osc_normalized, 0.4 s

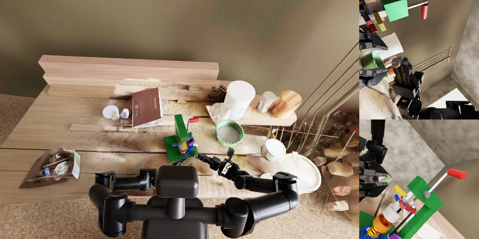R 352 -135 200, 34 92 18, 70 -12 -70, 12. L 328 -66 164, 52 -79 31, -67 -61 -43, 37. Camera -110 -7 1276, 56 0 -83, 4 -100 2

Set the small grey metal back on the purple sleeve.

[0.247, -0.095, -0.095, -0.301, -0.167, 0.035, 1.00, 0.079, -0.022, -0.107, 0.025, 0.262, 0.186, 0.30]
